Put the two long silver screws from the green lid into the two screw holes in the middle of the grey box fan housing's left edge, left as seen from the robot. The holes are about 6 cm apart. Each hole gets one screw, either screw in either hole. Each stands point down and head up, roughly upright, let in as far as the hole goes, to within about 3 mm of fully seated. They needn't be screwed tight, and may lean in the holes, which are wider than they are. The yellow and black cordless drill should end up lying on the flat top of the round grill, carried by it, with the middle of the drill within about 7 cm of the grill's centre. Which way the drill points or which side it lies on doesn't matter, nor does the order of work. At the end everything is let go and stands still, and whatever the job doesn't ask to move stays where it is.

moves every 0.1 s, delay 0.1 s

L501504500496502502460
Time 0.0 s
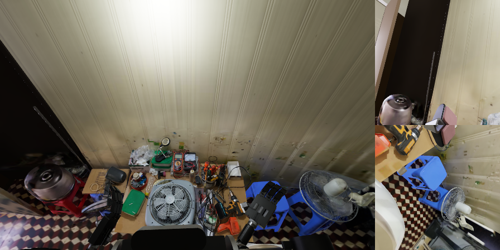C547 R601783352495536593600501505117e609775245 L366784343498564577501577436122e308747232

L502508499492505503460
L502511499490506504491
L502512500488507506488e494486485
L501508500491505504500e499490483
L499508500491505504500
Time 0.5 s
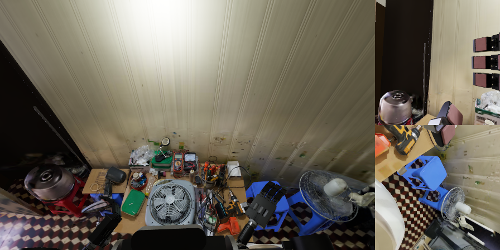C547 R601783352495536593600501505117e609775245 L368790343500577564489564424070e305741230

L503512501488507505500
L501507501492505504500
L501507501492505504500
L503511502488507505500e499495496
L502507502491505504500e501498495
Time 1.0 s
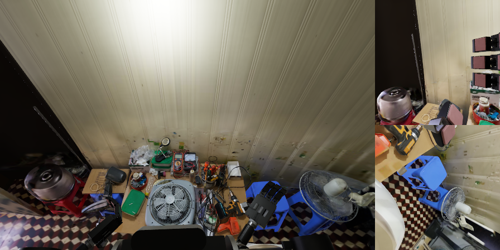C547 R601783352495536593600501505117e609775245 L369796343501589546475545414070e302737229

L501507502492505504500
L504511503488507504500
L502506504492505504500e505506499
L502507504492504504500
L504511504488506505500
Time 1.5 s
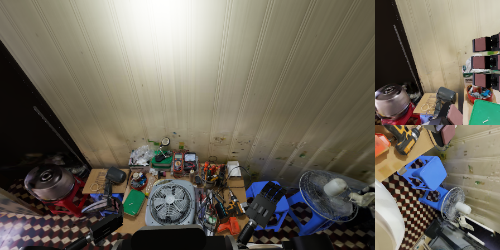C547 R601783352495536593600501505117e609775245 L371801344498596529463526411070e303738230

L503506504492505504500e499505515
L503505506493506504500e497504519
L504510506489507505500
L503507507492505504500
L504506507492504504500
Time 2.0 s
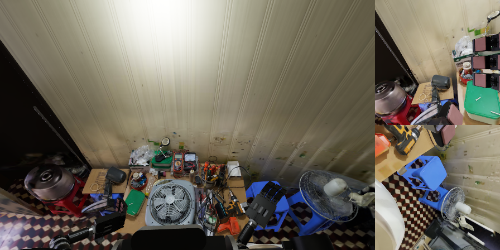C547 R601783352495536593600501505117e609775245 L373807346492599509451504413070e305744240

L506509506489504504500
L506507508491505504500
L506508507491503504500
L507509506491501504500
L508509506491502504500
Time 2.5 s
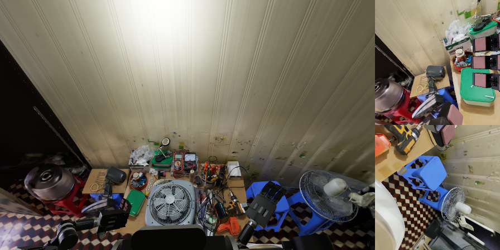C547 R601783352495536593600501505117e609775245 L375812348486599492448485416070e309750253

L506505505494501503500
L506505506494501503500e515512519
L507509505491502504500e519514525
L509509507491501504500
L507506506494501502500
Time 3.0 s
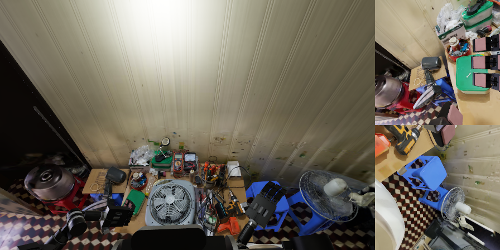C547 R601783352495536593600501505117e609775245 L378817351479595476447468421070e316756266

L506506505494501502500
L506509505491501504500
L509509507491502504500
L507507507493501503500
L507508506493501503500
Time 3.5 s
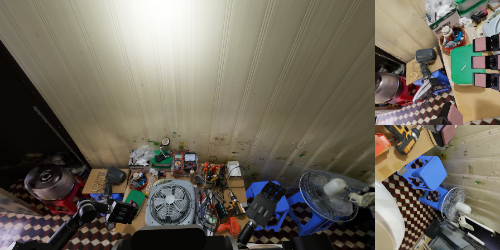C547 R601783352495536593600501505117e609775245 L381822353473589463448454428070e324758280

L508509506492501503500
L508509507491501504500
L507508506492501503500
L507507506494501503500
L506508505494501503500
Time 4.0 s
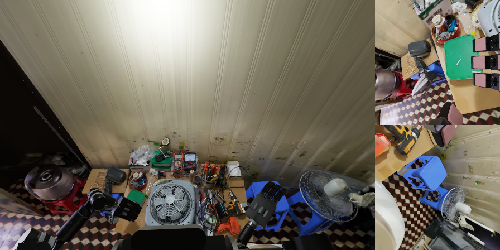C547 R601783352495536593600501505117e609775245 L385827356468580450450441437070e332759293

L506507505494501502500
L505506504495501502500
L505505504495501502500
L504505503495501502500
L503503503
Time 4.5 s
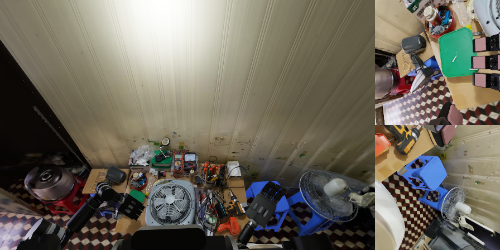C547 R601783352495536593600501505117e609775245 L387830358464573442451432444070e339758301

L503503503498500501500
L503504502497500501500
L503503502497500501500
L502503502497500501500
L502503502498501501500
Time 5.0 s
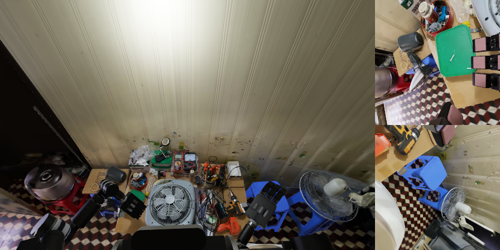C547 R601783352495536593600501505117e609775245 L388832359463570439453429448070e343757306

L502502502498501501500
L502502502
L502502502499500501500
L502502501498500501500
L502502501
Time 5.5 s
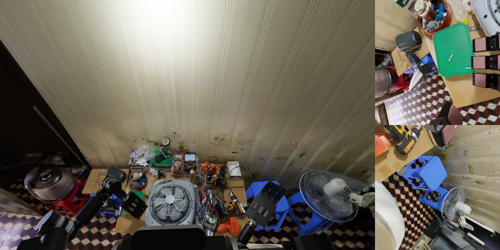C547 R601783352495536593600501505117e609775245 L389833359461567437453426451070e346756309

L501502502499500501500
L501501501
L502501501499500500500
L501502501498501500500
L501502502
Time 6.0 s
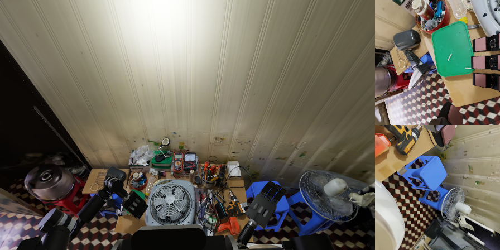C547 R601783352495536593600501505117e609775245 L390834360460565435454425453070e348755311

L501501502499500501500
L501501501498500501500
L502502501
L502501501
L500501501
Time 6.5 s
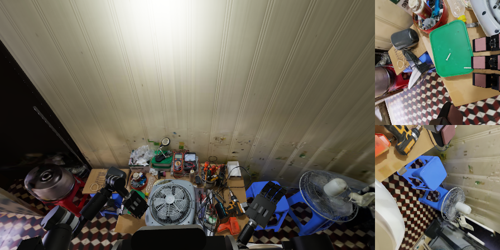C547 R601783352495536593600501505117e609775245 L390835360460563434454423455070e351755313

L500500501e505502500
Le505502499
hold
hold
hold
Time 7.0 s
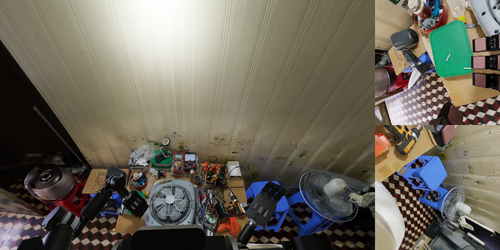C547 R601783352495536593600501505117e609775245 L390835361459563434454424455070e352755313

hold
hold
hold
hold
L499506500
L498512500
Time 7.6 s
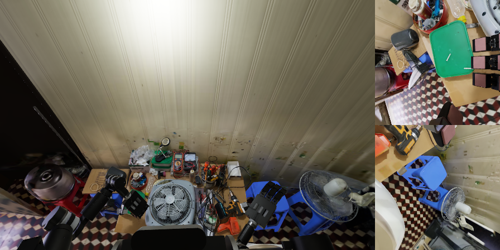C547 R601783352495536593600501505117e609775245 L390836361460564434454424455070e352755312

L498510499500499500500
L498509499
L498510500501499499500
L499509500
L499508500
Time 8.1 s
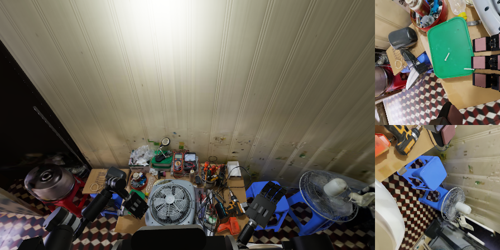C547 R601783352495536593600501505117e609775245 L389841361461565434454425453070e352756311

L499508500501499500500
L499507500
L499505500
L499505500
L499505500
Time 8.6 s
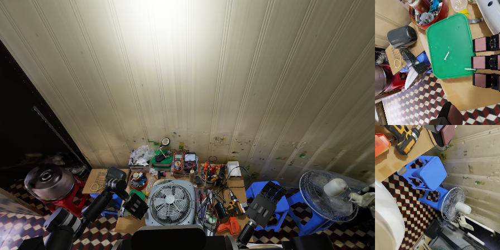C547 R601783352495536593600501505117e609775245 L389845361462565435455425452070e353757310

L499504500501499499500
L500504500e503504495
L499504499e505504497
L500504499
L500503500
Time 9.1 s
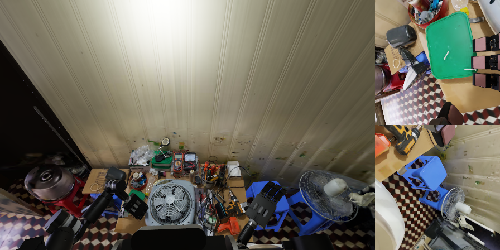C547 R601783352495536593600501505117e609775245 L388847361463566435454426451070e354758309

L500503500
L500503500
L500502500
L499502500
L499502500
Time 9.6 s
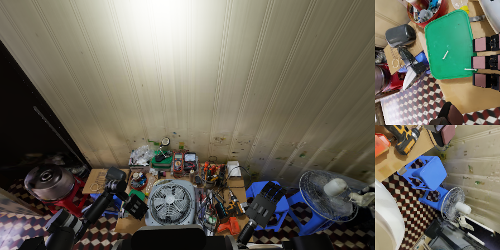C547 R601783352495536593600501505117e609775245 L388848361463566435454426451070e355758309

L500502500
L500502500
L500502500501500500500
L500502500
L499503500
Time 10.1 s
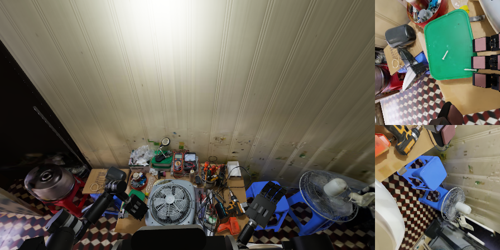C547 R601783352495536593600501505117e609775245 L388850361463567435454426450070e355759309

L499503500
hold
hold
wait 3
L500501501500499499500
hold
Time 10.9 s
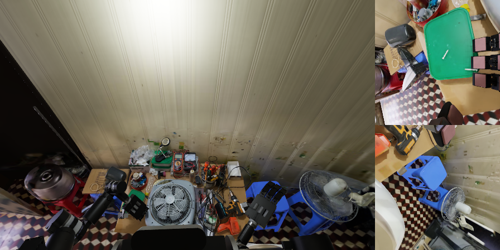C547 R601783352495536593600501505117e609775245 L388850361463567435454427450070e355759309

L500502501
L499503501
L500502501501500499500
L500502501
L499503500
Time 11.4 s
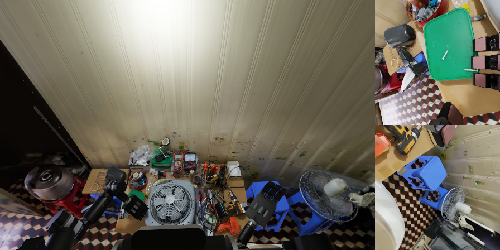C547 R601783352495536593600501505117e609775245 L388851361464568436454427450070e355759309

L500503500
hold
L500502500
L500502500
L500503500
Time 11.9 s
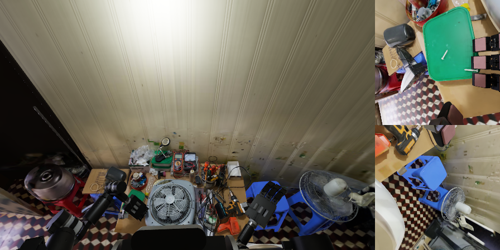C547 R601783352495536593600501505117e609775245 L388852361464568436454427449070e355759309

L500502500
L500502500
L500503501
L500503500
hold
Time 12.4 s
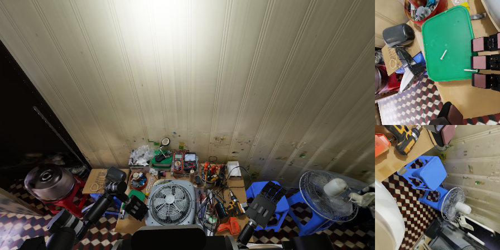C547 R601783352495536593600501505117e609775245 L388853361464568436453427450070e356759309

hold
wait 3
L499501501500499500494
L499501501500499500494
hold
hold
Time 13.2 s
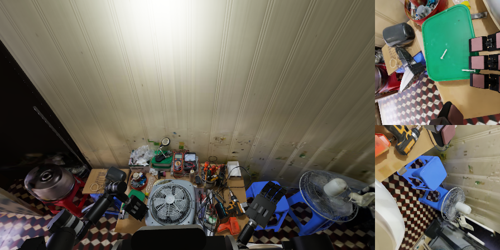C547 R601783352495536593600501505117e609775245 L388854361464568436454427449064e356759309

hold
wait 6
L500495500
L500490500
L500493500
hold
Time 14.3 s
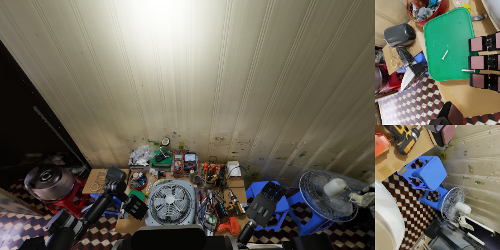C547 R601783352495536593600501505117e609775245 L388851361464568436454427449064e355759309

hold
hold
L500495499499496500500
L500489499498491500500
L500483501498487500500
L500479501497484500500
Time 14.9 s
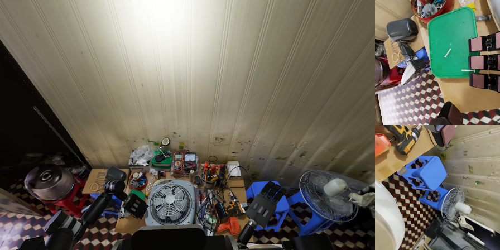C547 R601783352495536593600501505117e609775245 L388847361473566430461426446064e353759308

L502479502497483499500
L504480504497483499500
L504487503499484496500
L504494503501485493500
L502497500501485493500
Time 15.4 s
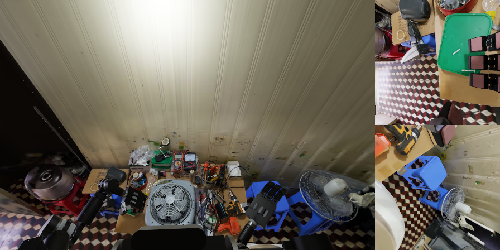C547 R601783352495536593600501505117e609775245 L390838363501564423475426438064e348760303

L502498500502485493500
L502498500502485492500
L503498500501484492500
L503498501501484492500
L503498501501485492500
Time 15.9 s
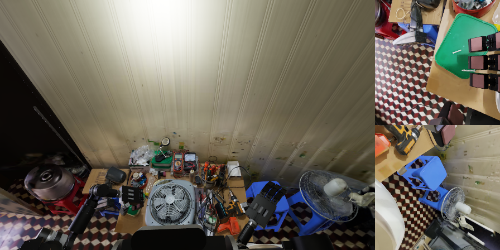C547 R601783352495536593600501505117e609775245 L392837364533564431484431429064e343764292

L504499500501485492500
L504499501502485492500
L504499501501485492500
L504499500501484492500
L505498501502484492500e495505474
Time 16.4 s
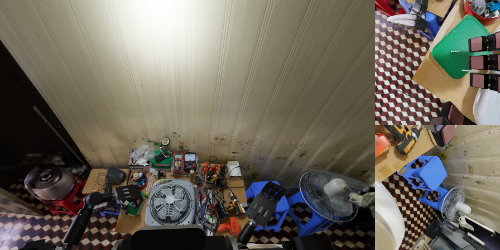C547 R601783352495536593600501505117e609775245 L395835366564558449498435424064e342768278

L505499500501485492500e497505475
L504499501501485492500
L505499501501485492500
L505500500501485492500
L505500501501485492500
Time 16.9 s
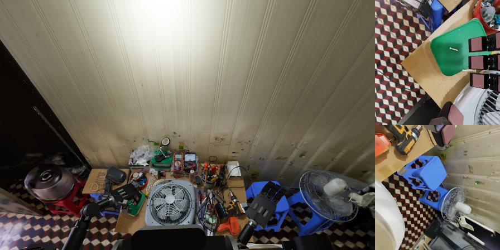C547 R601783352495536593600501505117e609775245 L397834367582548470509437423064e344771265

L505500501501485492500
L506500501502484492500
L508501501503485492500
L510502501504487492500
L512504500506490492500
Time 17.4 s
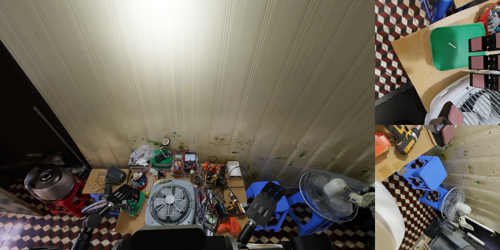C547 R601783352495536593600501505117e609775245 L400834369593536498522440423064e352774253

L513507500507492493500
L512507500506493493500
L512506500506494493500e520503490
L513506501506493492500
L513507501506493492500
